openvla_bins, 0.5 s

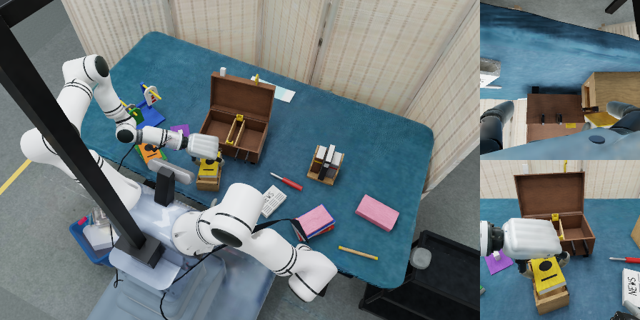R -29 143 1196, 7 -47 88, -100 -8 4, 98, tips -5 68 144, -12 154 151, -15 87 76, -34 78 72, -51 80 66. L -109 12 1245, 11 63 77, 99 0 -14, 63, tips 5 81 136, 19 137 151, 21 87 84, 37 78 73, 54 80 67. Camera 1155, 1 -53 -85

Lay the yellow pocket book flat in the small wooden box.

128 128 128 128 128 128 255 128 128 128 128 128 128 128 128 128 128 128 128 128 128 128 126 131 135 128 128 128 38 128 128 128 128 128 128 128 128 128 128 128 128 128 128 128
